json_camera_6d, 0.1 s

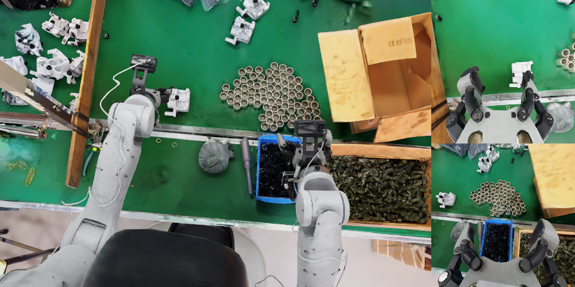R 229 -27 971, -1 -70 72, 100 -1 0, 120. L -184 -172 1116, 9 -47 88, 99 14 -3, 85. Camera 1173, 0 -18 -98
{"right": {"position": [0.229, -0.027, 0.971], "rotation": [-0.010, -0.718, -0.696, 1.000, -0.014, 0.000], "gripper": 0.120}, "left": {"position": [-0.184, -0.172, 1.116], "rotation": [0.114, -0.871, -0.478, 0.989, 0.144, -0.027], "gripper": 0.085}}

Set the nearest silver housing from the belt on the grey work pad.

{"right": {"position": [0.229, -0.027, 0.971], "rotation": [-0.010, -0.718, -0.696, 1.000, -0.014, 0.000], "gripper": 0.120}, "left": {"position": [-0.166, -0.164, 1.124], "rotation": [0.135, -0.871, -0.472, 0.985, 0.170, -0.031], "gripper": 0.085}}
